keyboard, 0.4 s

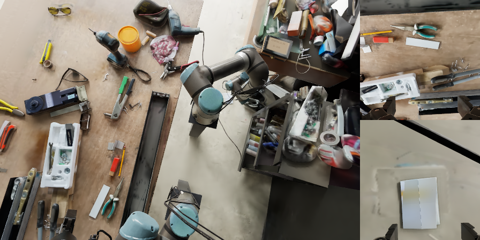R 478 1735 632, -9 100 -1, -4 0 100, 88. L -363 677 -219, -44 89 8, -22 -2 -98, 88. Camera 1942, 0 98 20, 100 0 0

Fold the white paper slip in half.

R> f1 w1
